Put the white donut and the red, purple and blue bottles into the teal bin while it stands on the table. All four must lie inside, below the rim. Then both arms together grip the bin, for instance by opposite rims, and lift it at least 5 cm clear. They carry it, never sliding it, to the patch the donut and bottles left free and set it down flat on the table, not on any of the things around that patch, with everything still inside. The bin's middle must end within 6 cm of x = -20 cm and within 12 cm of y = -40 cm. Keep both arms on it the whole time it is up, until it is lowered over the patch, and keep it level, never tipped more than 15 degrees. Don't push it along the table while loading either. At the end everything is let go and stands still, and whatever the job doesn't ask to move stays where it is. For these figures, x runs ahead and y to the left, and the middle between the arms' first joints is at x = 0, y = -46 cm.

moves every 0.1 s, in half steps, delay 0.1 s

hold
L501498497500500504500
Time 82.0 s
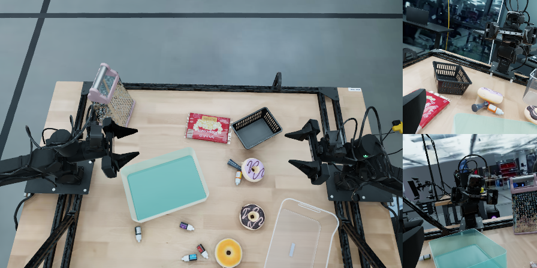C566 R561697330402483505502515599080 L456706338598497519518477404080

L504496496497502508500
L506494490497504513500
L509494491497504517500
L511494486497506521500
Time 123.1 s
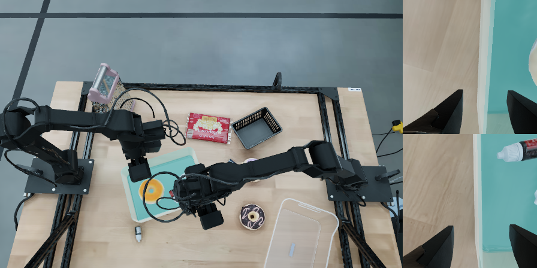C566 R498742302475597501468491594035 L450743332501599489532489406029

R498514501500500500467 L500514500500500500473
R498504501500500500473 L500506500500500500473
R500498500500500500486 L498500501500500500486
hold
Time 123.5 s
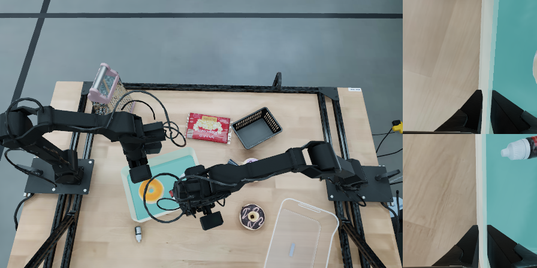C566 R498744302475597501468491594005 L450745332502599489532489406005

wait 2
R501492502 L497494499
R500484500 L500484500
R499466498 L503466501
R500454500 L503454501
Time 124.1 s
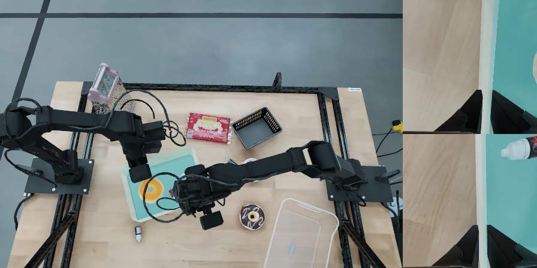C566 R498742302475597501468491594005 L450743333502599490532489406005

R500446500 L504444500
R499442498 L502442499
R498446501 L502448499
R500456500 L502456499
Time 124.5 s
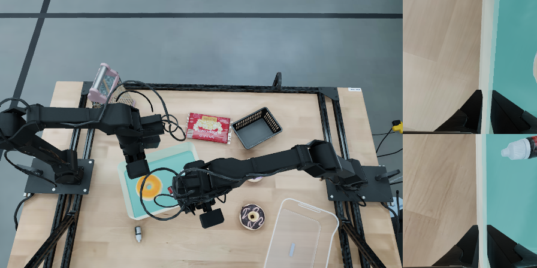C566 R498732302475597501468491594005 L450732333501599490531490406005

R498474501 L502476499
R498490501 L503490501
hold
hold
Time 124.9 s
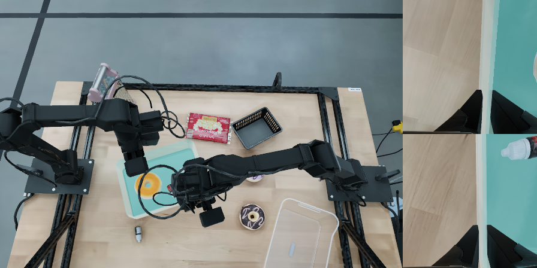C566 R498728302476597500468491594005 L450728333501599489531490406005

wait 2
R504498489 L509498491
R510498479 L517498480
R512500471498502501496 L519498475499502498497
R513500473 L519498475
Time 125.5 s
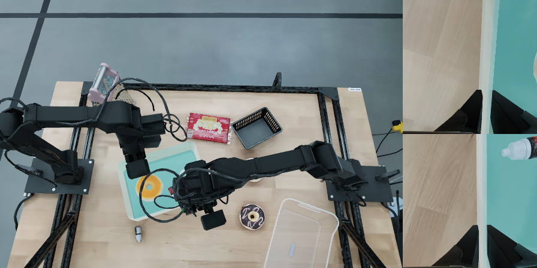C566 R499728299476597500468492594005 L452728330501599490531490405005

R510498479 L515498481
R510498479 L515498481
R511500477501502502496 L516500478
R513500473 L517500476501502497497
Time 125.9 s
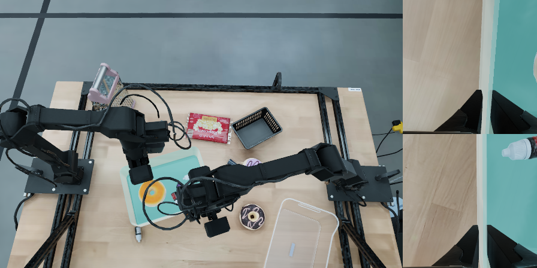C566 R502727294476597500469492595005 L454728326501599489530490405005

R512500471 L518498478
R512498474500502500496 L520498477
R511498472 L518498478
R512498474501504502496 L517498476500502500497
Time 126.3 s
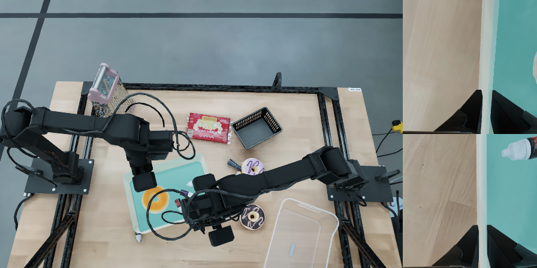C566 R505728289475597501470491595005 L458728321501599490529490405005

R509500482 L514498484
R509500482 L512500485
R509498478 L515500481
R512498474498502501496 L517500476499502498497
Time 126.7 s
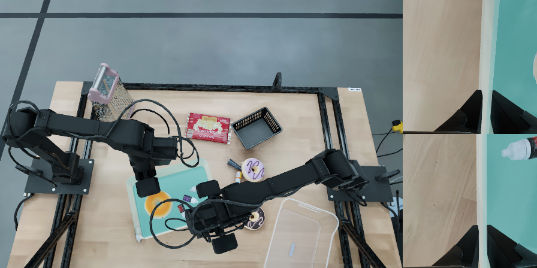C566 R507728285475597502471491595005 L460728318501600490528490404005

R512498474 L517500476
R512500474 L517498476
R512498474501502502496 L517498476
R512500474 L517500476500502500497
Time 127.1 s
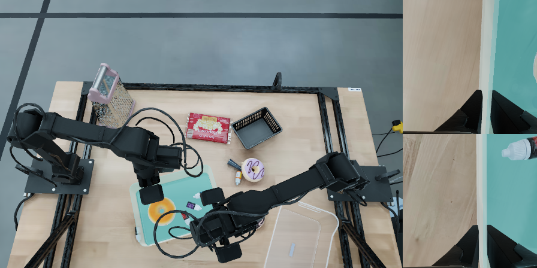C566 R510728279475597502472491596005 L463728313501599490527490404005

R510500479500502500496 L514498484
R510498479 L514498484
R510498479 L517500480
R512500474500504500496 L517500476501502497497
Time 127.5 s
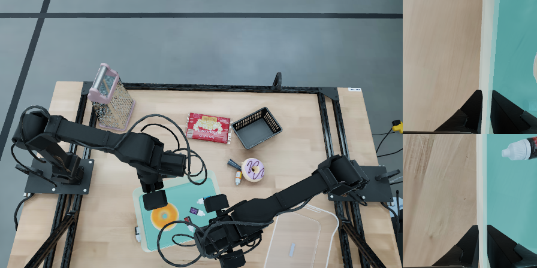C566 R512728275475597502473491596005 L466728309501600490526490404005

R512500474 L517498476
R513498473 L518498478
R512498474 L518498478500502500497
R512500474501502502496 L517500476
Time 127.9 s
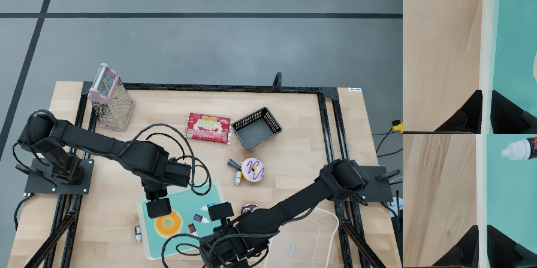C566 R515728269476597503475491596005 L469728304501600490524490403005

R508500480 L512500485
R509502482 L512502483
R510504479500502500496 L515504481500502500497
R512506474 L518508478
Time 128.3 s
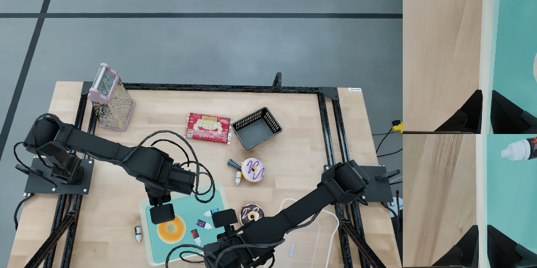C566 R517728265475597503475490596005 L472729300501600491523491403005

R512506474500504500496 L518508478
R511508477 L516508478
R507514483 L511514486500502500497
R504524491 L507522492
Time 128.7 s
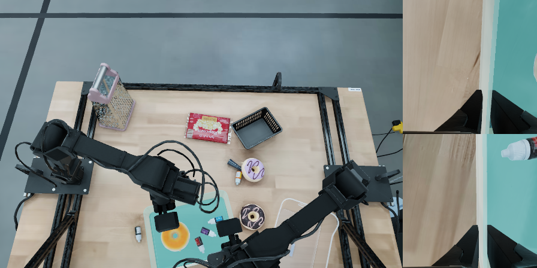C566 R519730260475597504477490597005 L475731296501600491522491403005

R502526495 L505526493
R502526495 L504528496
R499526498 L502528499
R500528500 L500530500
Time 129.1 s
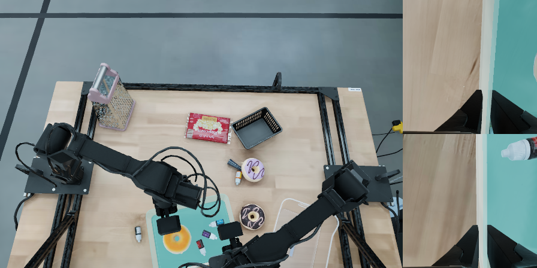C566 R520735259475597504477490597005 L476736295501600491522491403005

R501528502 L500528500
R500528500 L500530500
R498524501 L500526500
R500520500 L500520500
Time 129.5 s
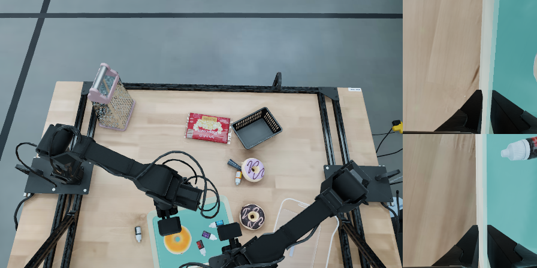C566 R520741259475597504477490597005 L475742295501600491522491403005

R498516501 L498516501
R498512501 L498514501
R500514500 L500514500
R500510500500500500531 L500510500500500500532
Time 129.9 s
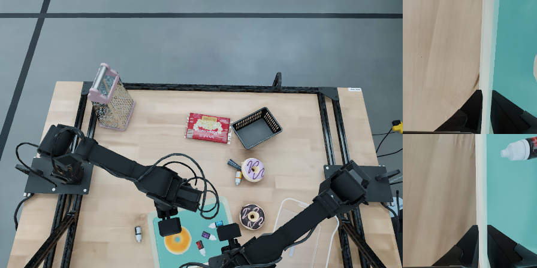C566 R520744259475597504477490597005 L475745295501600491522491403005

R503504501500500500531 L498504501500500500532
R501502502500500500523 L500502500500500500524
R503502501500502500505 L499502503500500500506
hold
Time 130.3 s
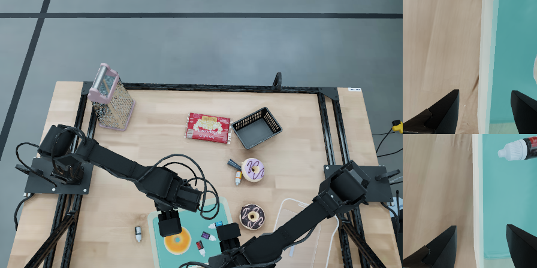C566 R520745259474597504477490597034 L476745295501599490522490403035

hold
hold
R500480500 L500482500
R502464499 L500464500
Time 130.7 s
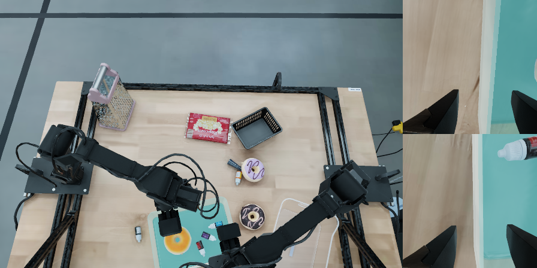C566 R520744260474596505477489597034 L476745295501599490522490403035

R499442498 L502440499
R499430498 L500430500
R501436502 L500434500
R500444500 L500444500
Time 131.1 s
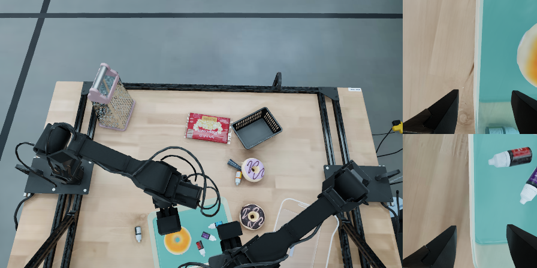C566 R520733259474596505477489597034 L476734295501599490522490403035

R500472500 L500472500
R500492500 L500490500
hold
hold
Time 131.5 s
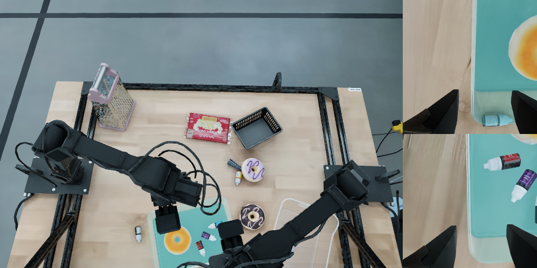C566 R520728259474596505477489597034 L476728294501599490522490403035

hold
hold
hold
hold
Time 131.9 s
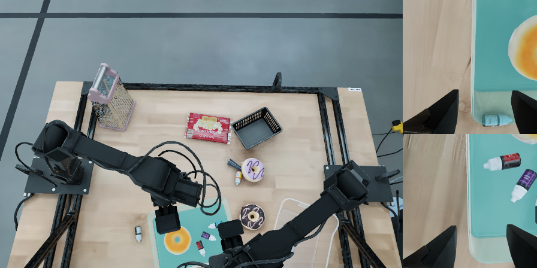C566 R520728259474596505478489597034 L476728294501599490522490403035

hold
hold
hold
hold
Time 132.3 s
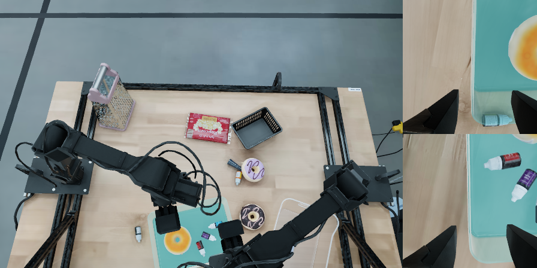C566 R520728259474596505478489597034 L476728294501599490522490403035

hold
hold
hold
hold
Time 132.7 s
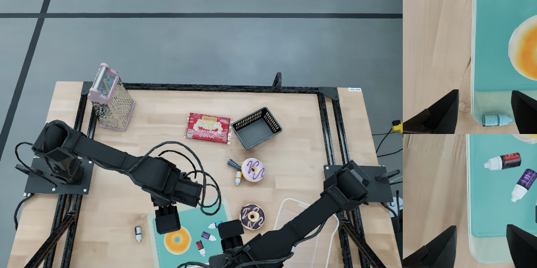C566 R520728259474596505478489597034 L476728294501599490522490403035

done
